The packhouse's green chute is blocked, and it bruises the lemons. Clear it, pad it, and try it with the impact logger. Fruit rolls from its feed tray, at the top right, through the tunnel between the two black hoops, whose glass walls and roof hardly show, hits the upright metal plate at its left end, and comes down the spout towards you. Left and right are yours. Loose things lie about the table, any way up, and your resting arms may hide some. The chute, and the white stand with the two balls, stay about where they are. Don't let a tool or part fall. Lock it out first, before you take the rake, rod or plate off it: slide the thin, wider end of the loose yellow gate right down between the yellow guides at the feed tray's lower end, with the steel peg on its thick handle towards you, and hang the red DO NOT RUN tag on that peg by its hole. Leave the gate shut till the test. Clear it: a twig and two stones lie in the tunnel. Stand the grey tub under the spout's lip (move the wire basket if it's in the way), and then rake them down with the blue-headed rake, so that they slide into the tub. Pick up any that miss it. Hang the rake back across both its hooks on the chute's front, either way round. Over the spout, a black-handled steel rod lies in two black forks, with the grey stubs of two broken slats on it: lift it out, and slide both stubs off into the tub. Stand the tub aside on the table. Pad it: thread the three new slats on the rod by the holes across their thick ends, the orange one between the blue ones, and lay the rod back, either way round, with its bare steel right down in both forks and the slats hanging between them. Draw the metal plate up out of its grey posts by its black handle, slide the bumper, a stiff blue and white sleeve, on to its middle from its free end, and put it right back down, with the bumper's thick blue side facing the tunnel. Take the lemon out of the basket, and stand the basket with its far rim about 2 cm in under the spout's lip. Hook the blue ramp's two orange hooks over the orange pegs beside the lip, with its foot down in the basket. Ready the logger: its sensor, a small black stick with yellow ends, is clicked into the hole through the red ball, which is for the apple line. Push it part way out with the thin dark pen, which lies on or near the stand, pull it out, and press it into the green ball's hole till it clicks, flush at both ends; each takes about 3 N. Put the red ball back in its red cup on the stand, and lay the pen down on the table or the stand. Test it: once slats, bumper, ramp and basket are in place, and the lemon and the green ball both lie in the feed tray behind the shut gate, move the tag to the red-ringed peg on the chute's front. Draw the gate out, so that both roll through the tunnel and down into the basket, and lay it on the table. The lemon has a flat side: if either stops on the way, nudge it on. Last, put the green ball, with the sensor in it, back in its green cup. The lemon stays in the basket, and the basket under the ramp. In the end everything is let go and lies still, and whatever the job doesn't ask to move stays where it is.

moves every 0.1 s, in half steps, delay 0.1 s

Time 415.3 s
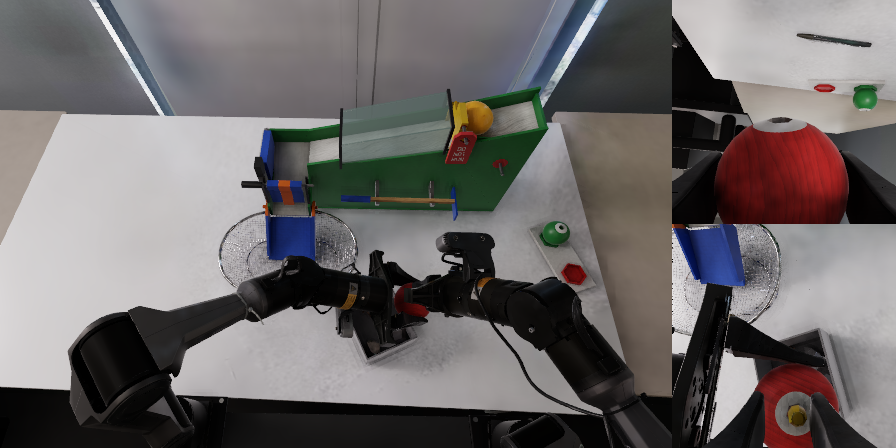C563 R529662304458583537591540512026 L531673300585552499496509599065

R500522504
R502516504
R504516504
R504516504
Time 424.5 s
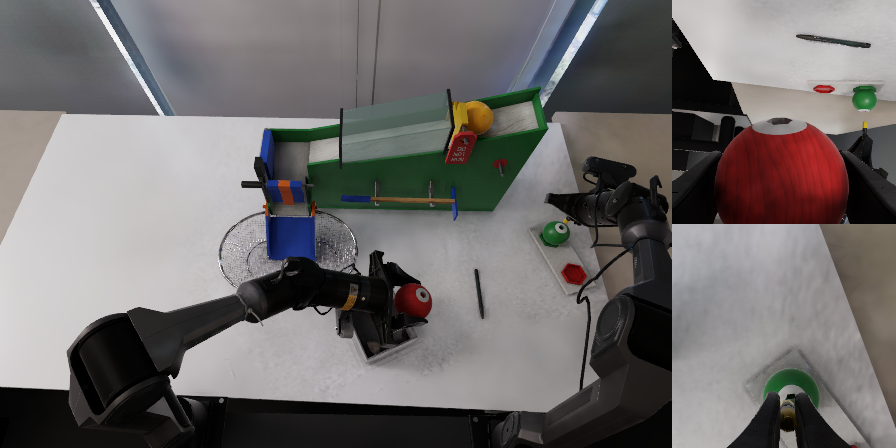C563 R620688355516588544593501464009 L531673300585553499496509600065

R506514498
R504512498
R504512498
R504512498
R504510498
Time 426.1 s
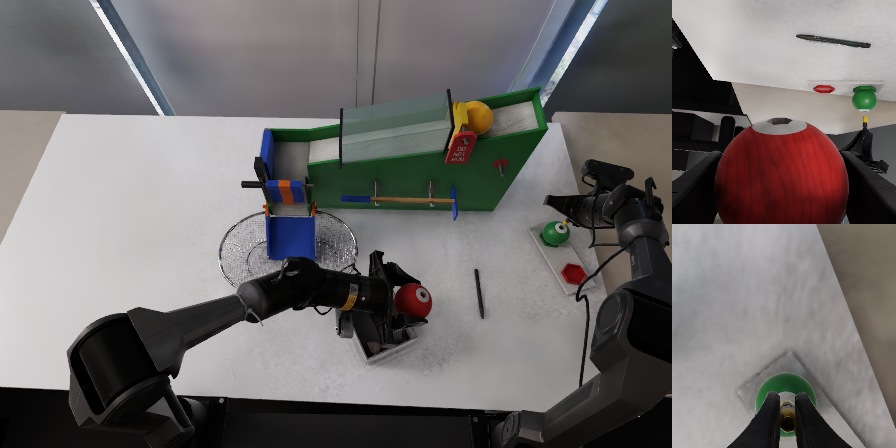C563 R621691355516589543593501463009 L531673300585553499496509600065

R494512494
R494508494
R494508494
R494508494
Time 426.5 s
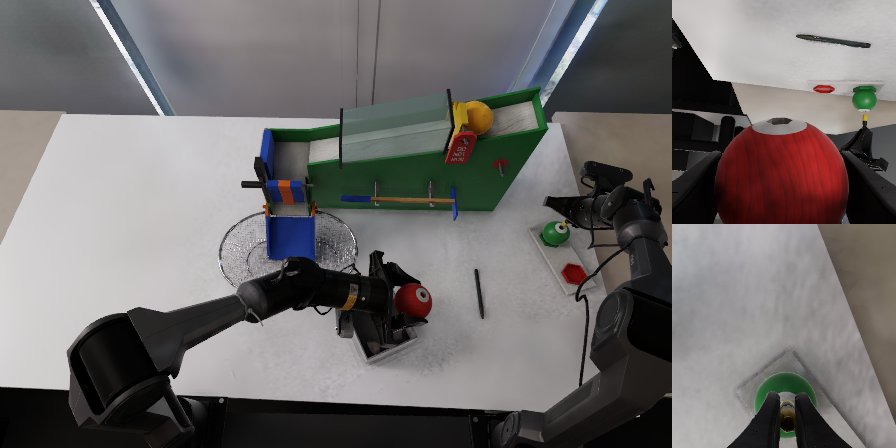C563 R621692355516589543593501463009 L531673300585553499496509600065

R494506496
R496504498
hold
hold
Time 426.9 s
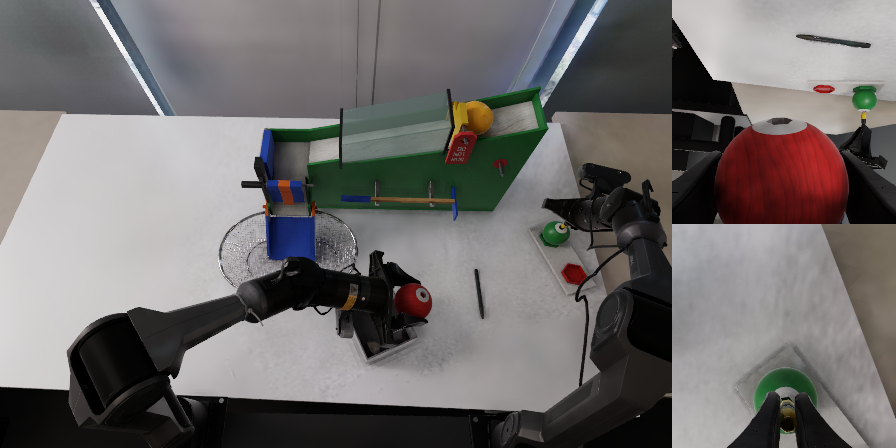C563 R621693354516589542593501463009 L531673300585553499496509600065

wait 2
R500498500
R504498500
R502498500
hold
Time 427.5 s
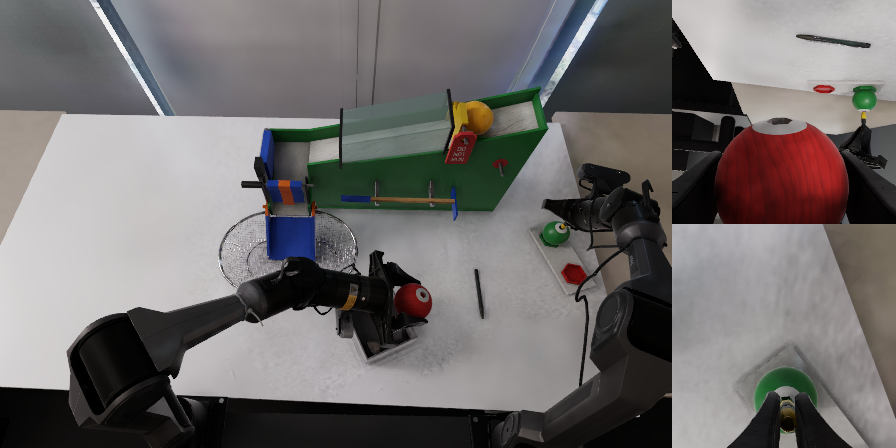C563 R620693354516589542593501464009 L531673300585553499496509600065

R504506498
R504512498
R504514500
R502516500
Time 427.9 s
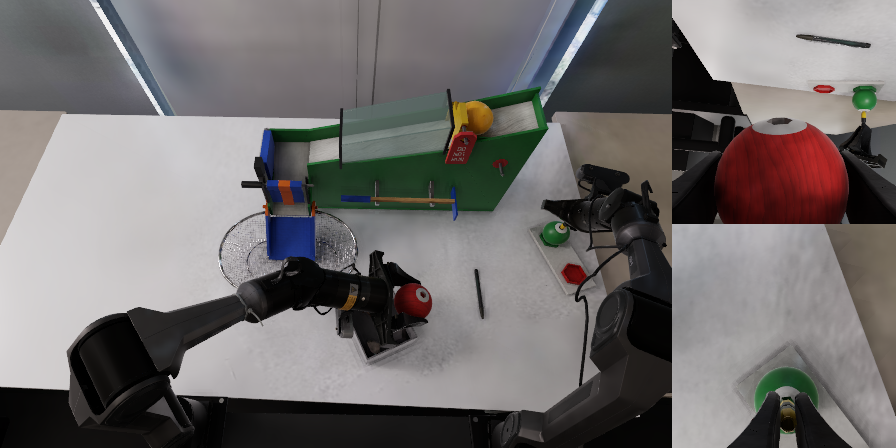C563 R620694354516589542593501464009 L531673300585553499496509600065

R502516500
R500516500
R500512500
R500508500
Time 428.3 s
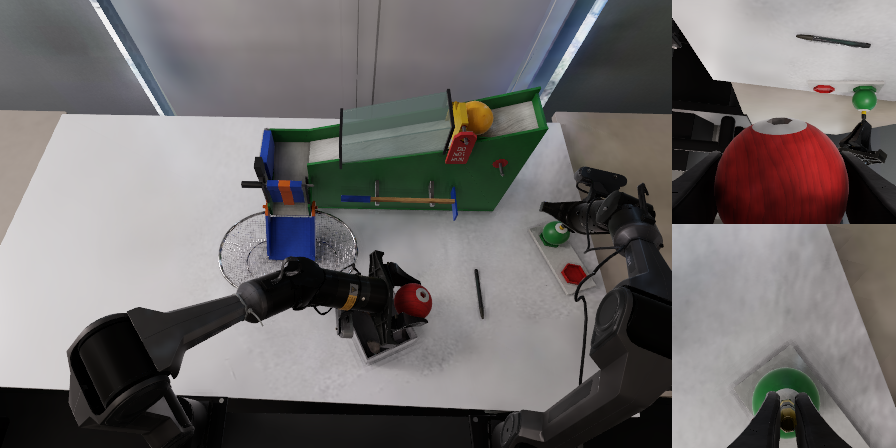C563 R621696354516589543593501464009 L531673300585553499496509600065

R498504500
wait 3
R500510500
R500516500
R500520500
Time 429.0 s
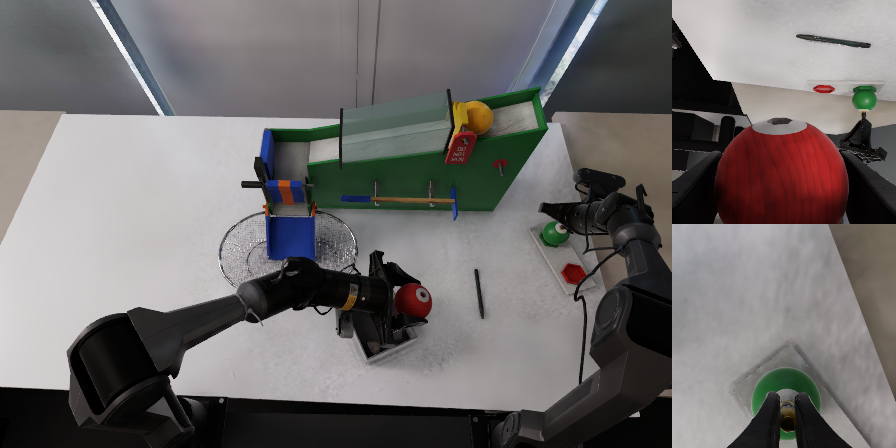C563 R621697354516589542593501464009 L531673300585553499496509600065

R500520500
R500516500
R500516500
R500518500
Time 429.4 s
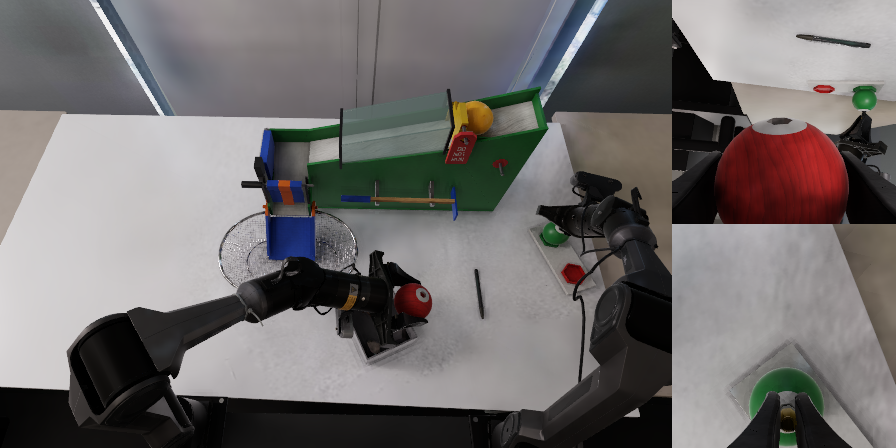C563 R621700355516589542593501463009 L531673300585553499496509600065

R500516500
R500510500
R500506500
R500506500498498500514
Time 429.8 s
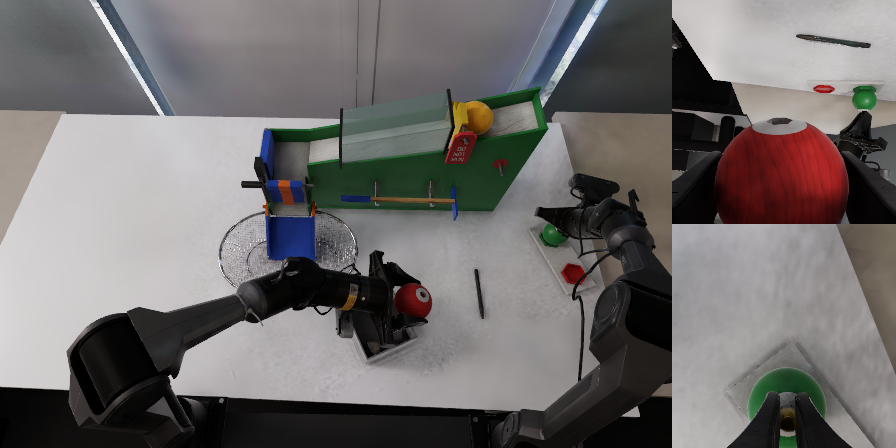C563 R621701355516589543593501463009 L531673300585553499496509600065

R500506500498498500510
R500504500498500500506
hold
R500494500
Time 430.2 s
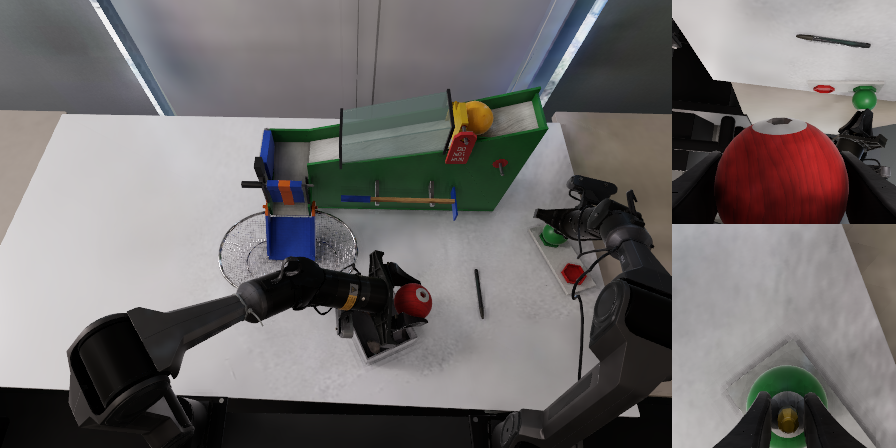C563 R620703354515590542593501464019 L531673300585553499496509600065

R500494500
R500496502
R500496500
R500496500
R500496500
R500496500
hold
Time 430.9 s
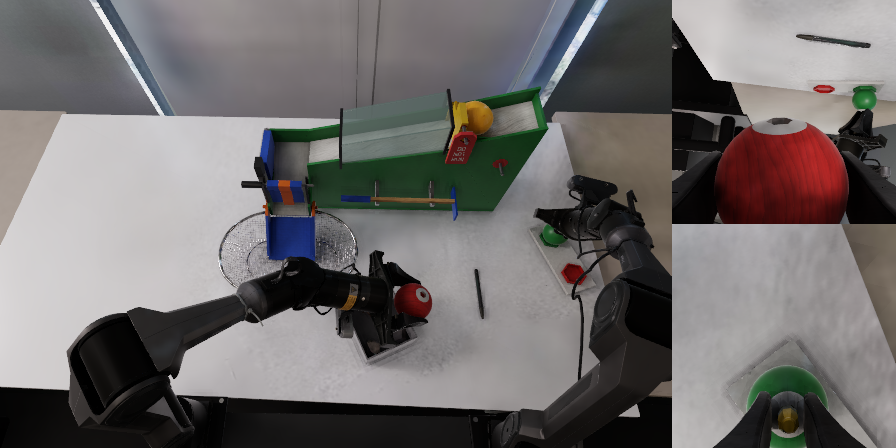C563 R620703354516590542593501463019 L531673300585553499496509600065

hold
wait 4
R500484500496500500526
R500470500494500502526
R500464498482500507513
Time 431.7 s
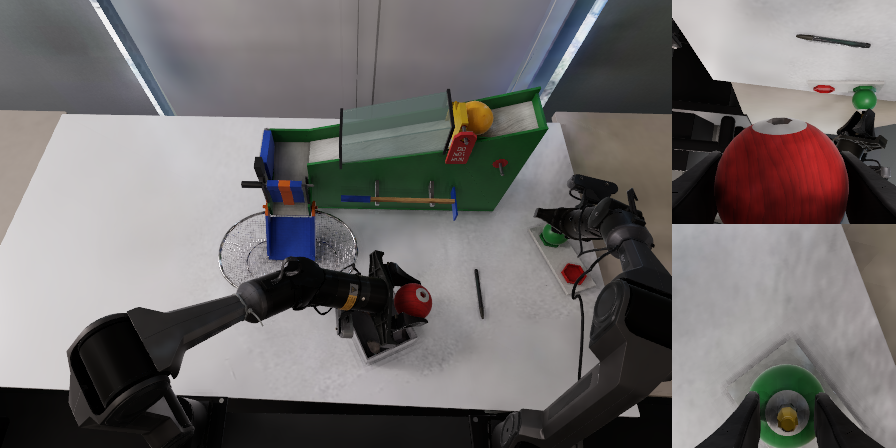C563 R621701354515591540593500463043 L531673300585553499496509600065

R498468496471500510500
R496474492463500514500
R495486486459502516500
R493502484469500512500
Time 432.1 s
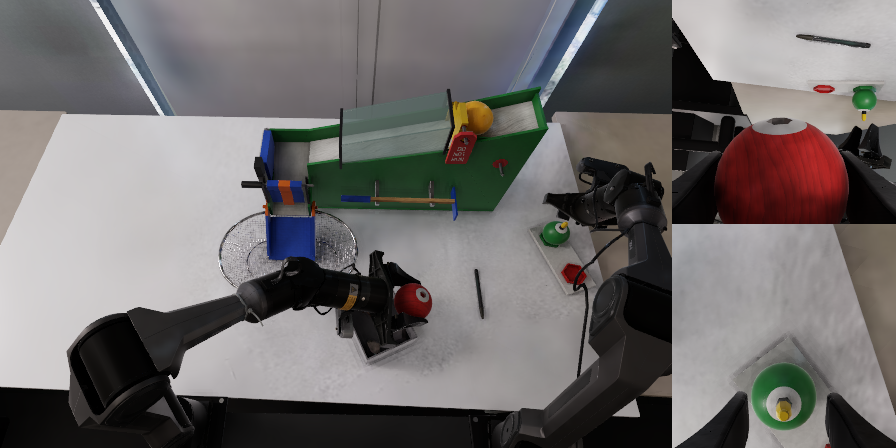C563 R621694355510596526593500463044 L531673300585553499496509600065

R493510486480500507500
R496514492490500503500
R498514496
R500514498
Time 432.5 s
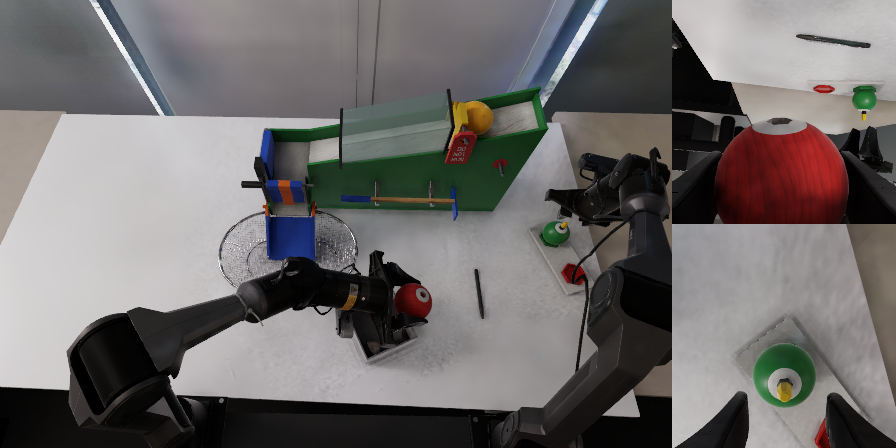C563 R621693354508598519593500463044 L531673300585553499496509600065

R500514498
R500510500
R500506500
hold
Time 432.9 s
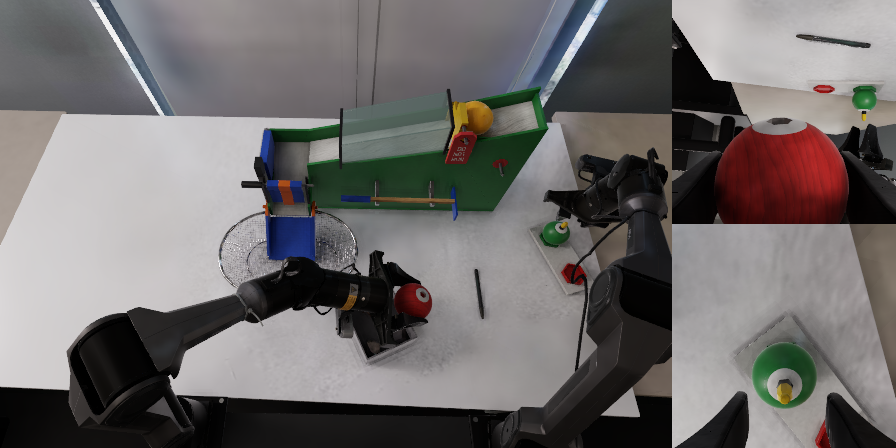C563 R621695353507598517593500463044 L531673300585553499496509600065

hold
hold
R498504500496500502460
R496508498492500504460
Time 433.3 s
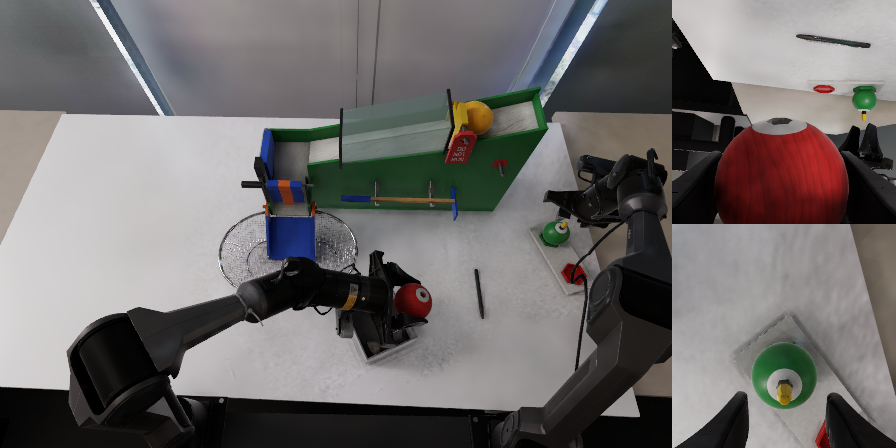C563 R621695354507598517593500463029 L531673300585553499496509600065

R496506498494500502471
R498504498496500502491
R498510500
R500518502
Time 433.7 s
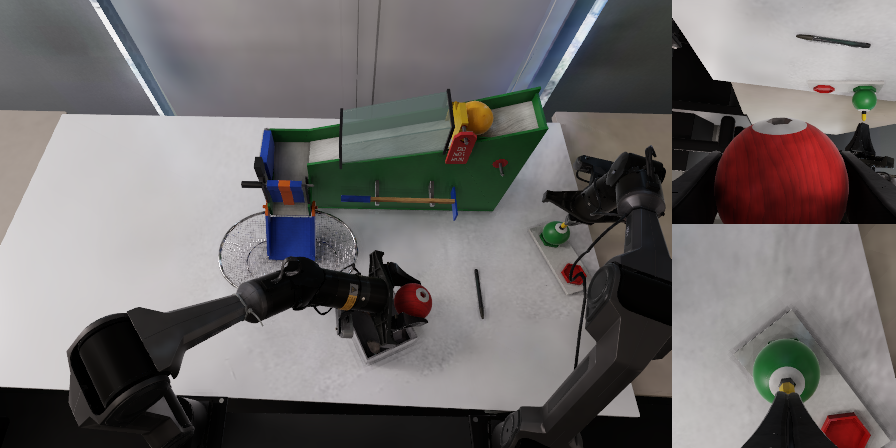C563 R620696353506599514593500463000 L531673300585553499496509600065

R500524502
R500526502
R500528502
R498528500
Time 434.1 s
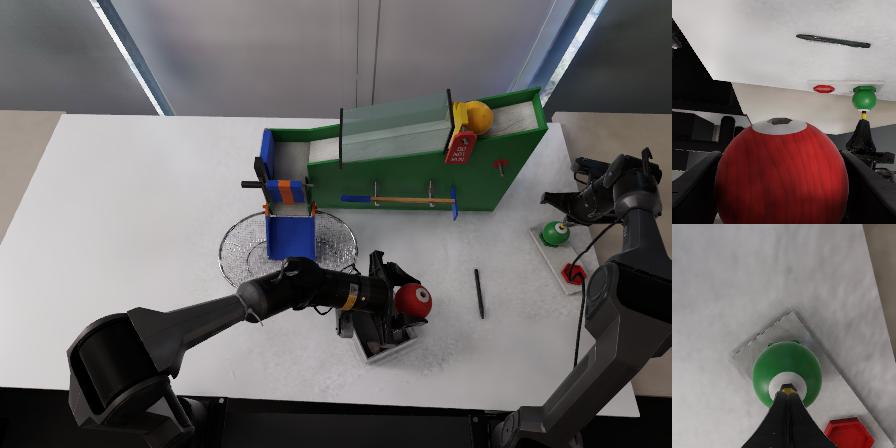C563 R620698354506599514593500463000 L531673300585553499496509600065

R498532500
R498536500
R500534498
R500534498
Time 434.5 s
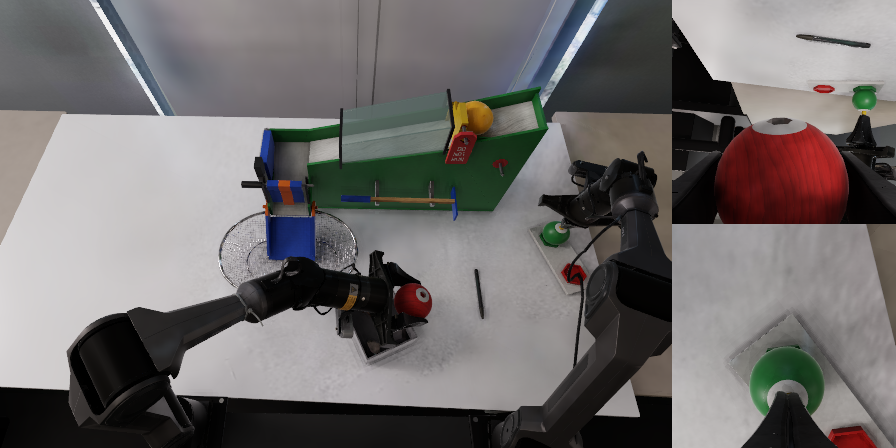C563 R620702354506599515593500463000 L531673300585553499496509600065

R498534498
R498534498
R498528496
R496524496
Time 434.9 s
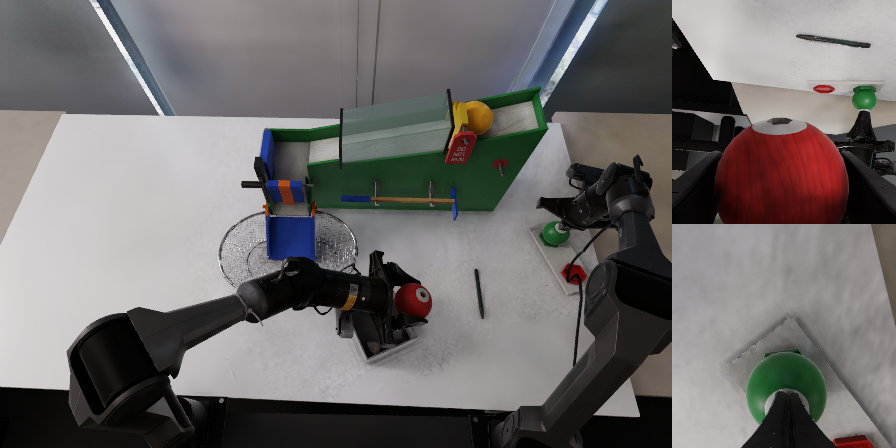C563 R620704354506599515593500463000 L531673300585553499496509600065

R496524496
R498522496
R500510494
R502498494
R500476494500500500540
R498454494498500502540
R496460494498500502533
R498464496500500500512
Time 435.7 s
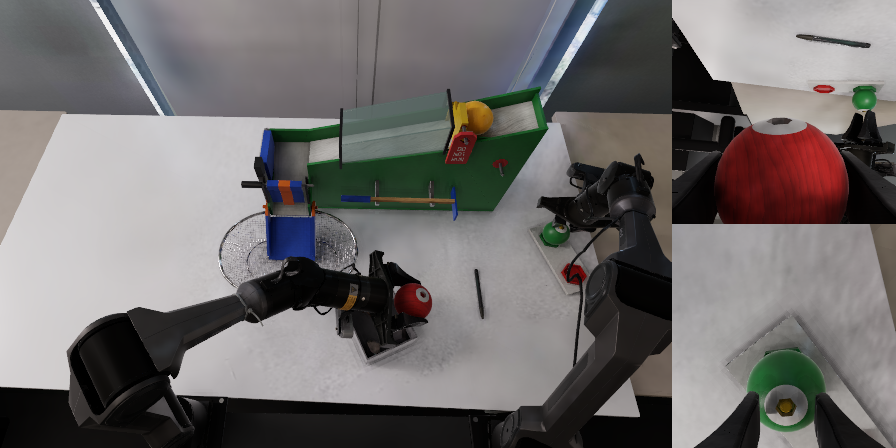C563 R620702353505599513593500463042 L531673300585553499496509600065

R500474498
R502476502
R502478502
R502478502
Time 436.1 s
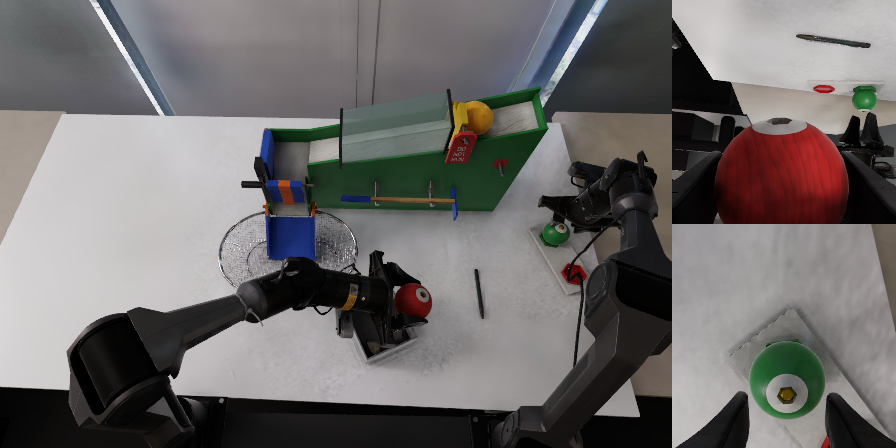C563 R620701353505599513593500463043 L531673300585553499496509600065

R500480502
R502486502
R502494500
hold
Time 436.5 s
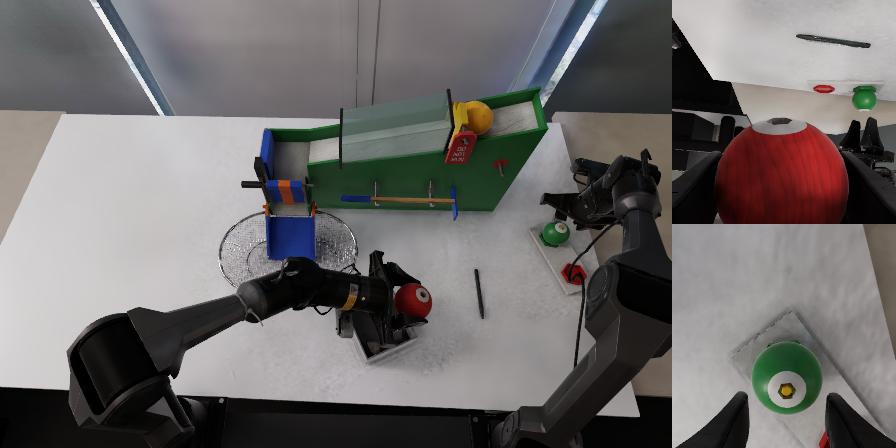C563 R620698353506599514593500463043 L531673300585553499496509600065

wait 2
L504496504488488497490
L506490508475478491490
L509488510467468490490
L506490508463466490490
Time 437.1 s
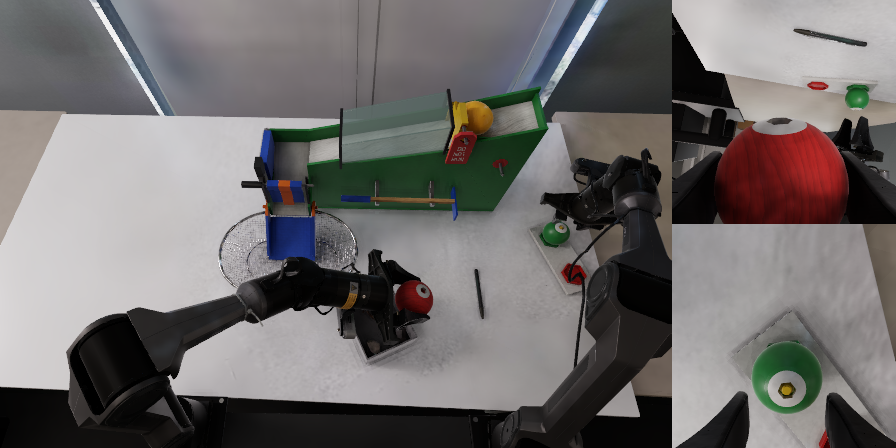C563 R620698353506599514593500463043 L531672302587550503487518598065

L506494506461466490490
L504494506461466490490
L502496506461466490490
L502496506459466492490
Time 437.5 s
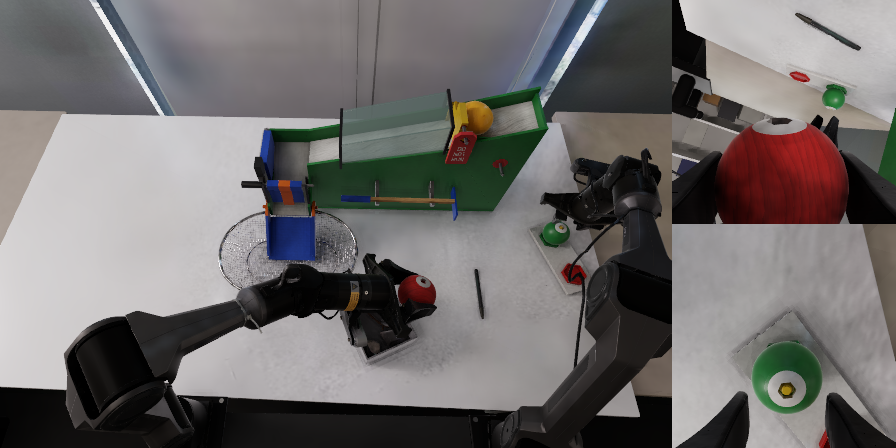C563 R620698353506599514593500463043 L532670304588546511470537588065

L500498504459466492490
L498500504459466492490
L496502502459466490490
L496504502459466490490
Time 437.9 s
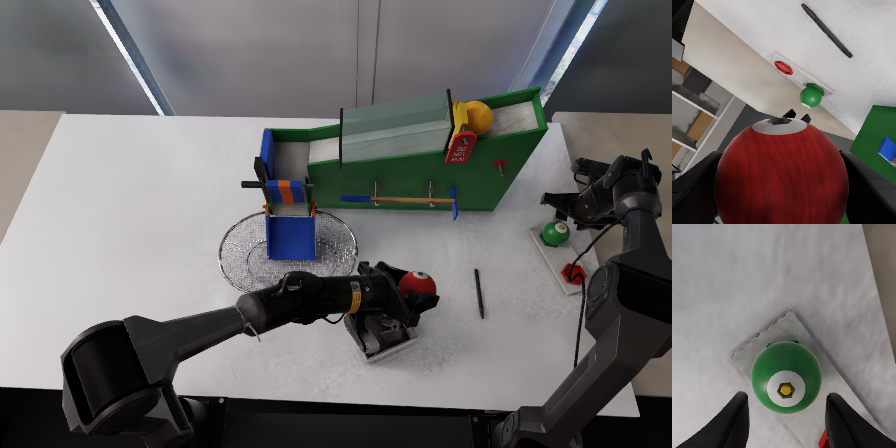C563 R620698353506599514593500463043 L531670305587545520455557568065

L494506500459466490490
L494508500457468493490
L494510500457468493490
L492510498457468493490
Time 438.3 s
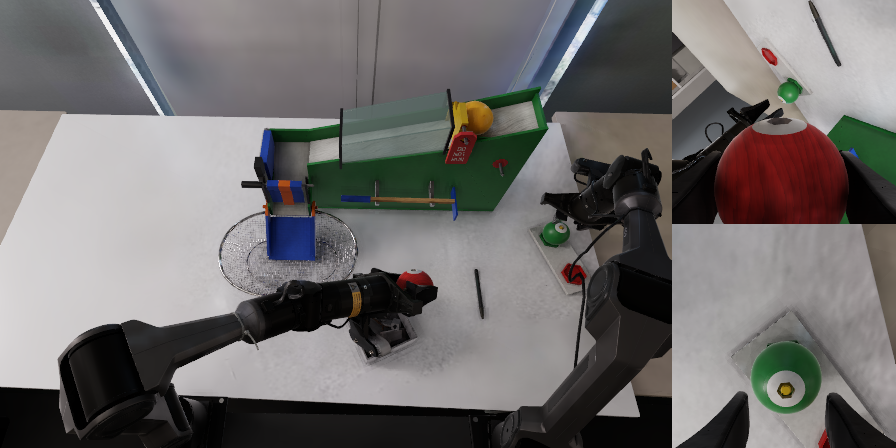C563 R620698353506599514593500463043 L530671306585547526447570548065

L492510498459468490490
L490510499459468490490
L490510501459468490490
L490510503459468490490
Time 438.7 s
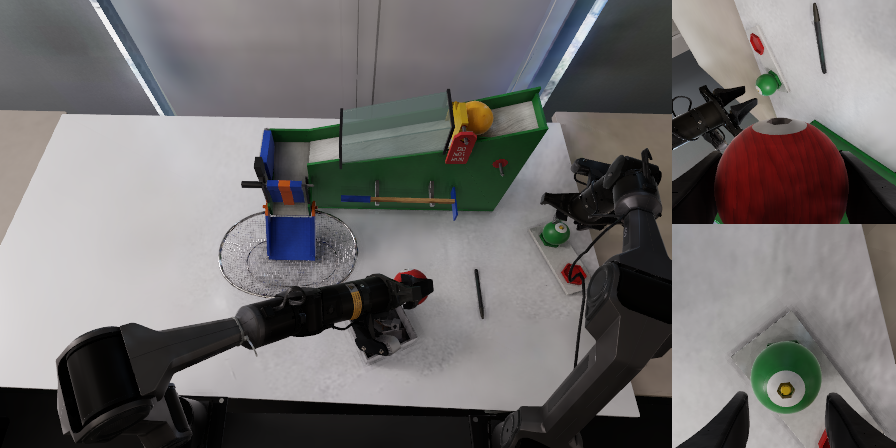C563 R620698353506599514593500463043 L528673307581549532444580521065

L490508505459468490490
L490508507459466490490
L491506511461466488490
L493502514463464488490
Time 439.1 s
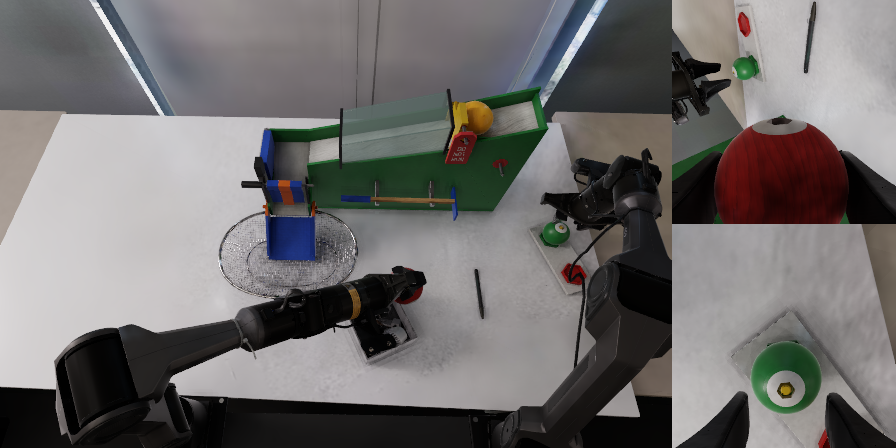C563 R620698353506599514593500463043 L525676308576554536445583492065

L495498518463464486490
L497494520465466484490
L497494520465466484490
L497496522467464484490
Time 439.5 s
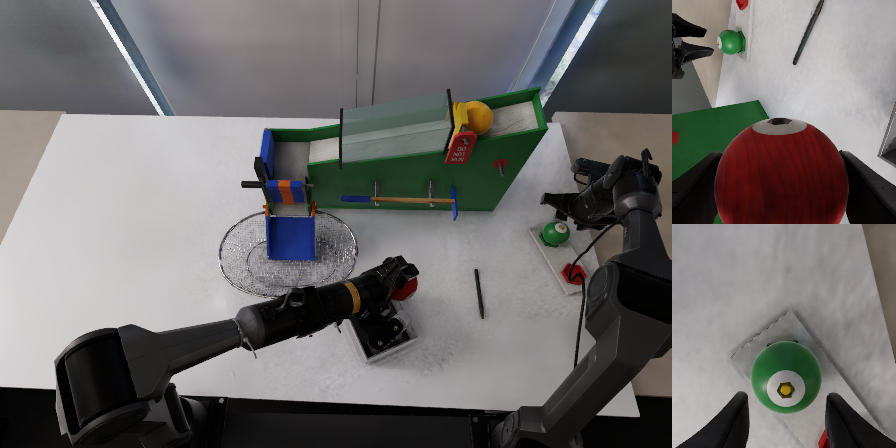C563 R620698353506599514593500463043 L524676310572557539454582466065

L495498522465464484490
L495500522465462484490
L497502520465462484490
L497502518465462486490
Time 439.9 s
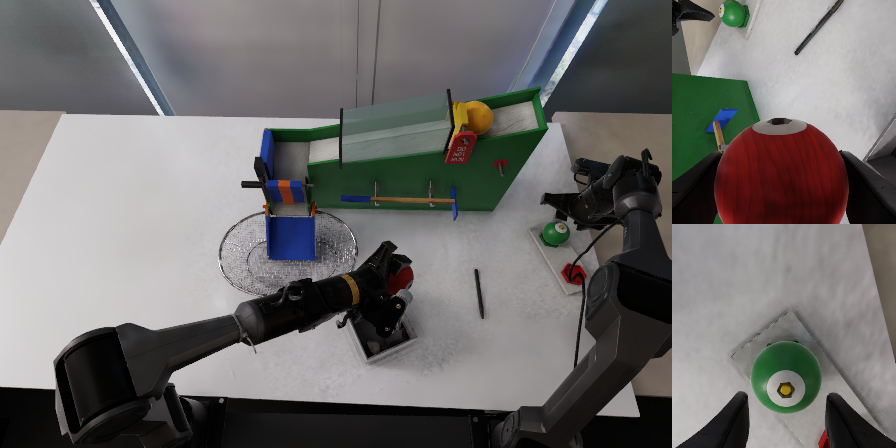C563 R620698353506599514593500463043 L522676312569560541470575441065

L497502516467464486490
L497504516467464486490
L499504514465466484490
L499504512463466484490
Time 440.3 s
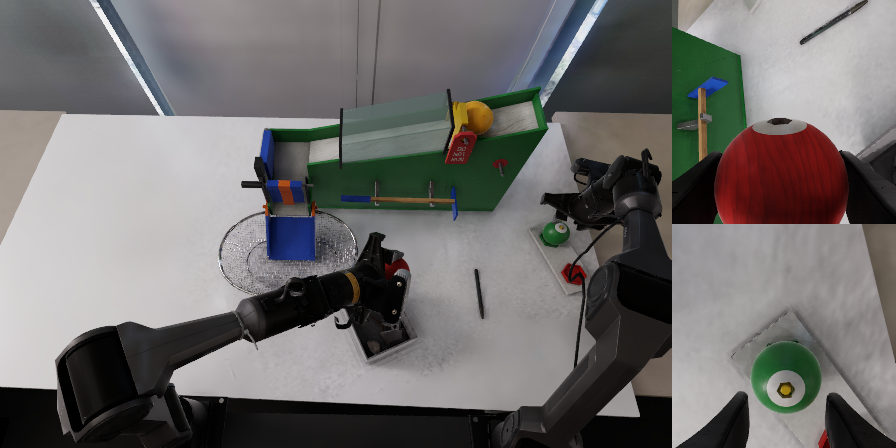C563 R620698353506599514593500463043 L521677314564563543488564424065

L501504510463468484490
L500504508463468484490
L502504506463468482490
L502504504461466482490
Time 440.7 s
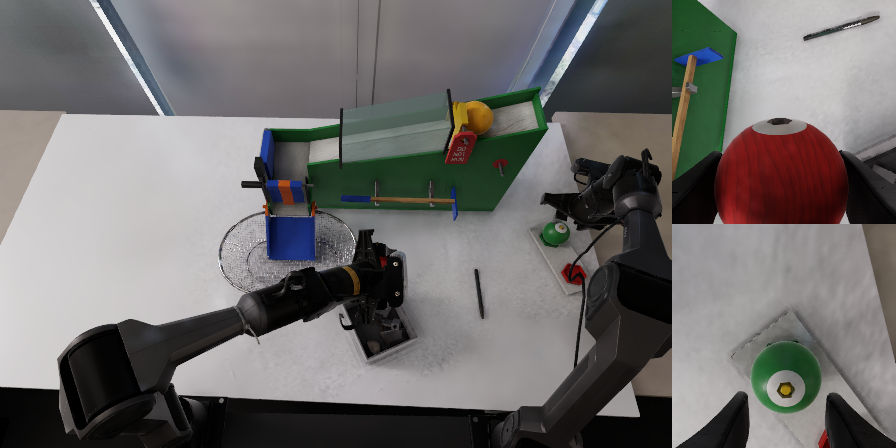C563 R620698353506599514593500463043 L520678314562567541507547412065

L506502502461466482490
L506500502461468482490
L506500502461468482490
L508500500461468482490
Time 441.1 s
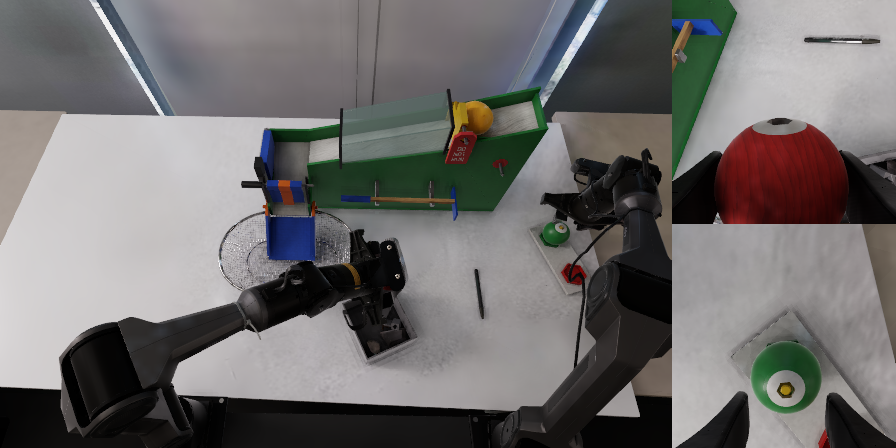C563 R620698353506599514593500463043 L520678313560570537527526407065

L510498497461468482490
L510498497461470482490
L510498497461470484490
L510498495459470484490
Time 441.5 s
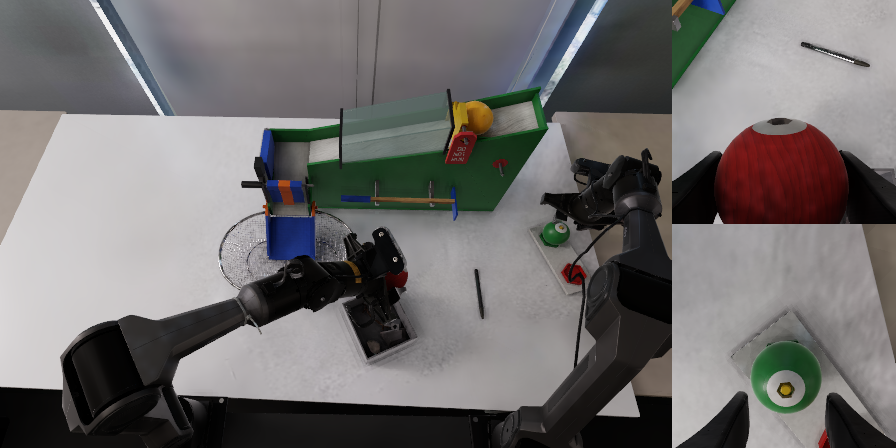C563 R620698353506599514593500463043 L521677312561573532543503410065

L510498495459470484490
L510500495459470484490
L508502496459470484490
L508504498459470486490
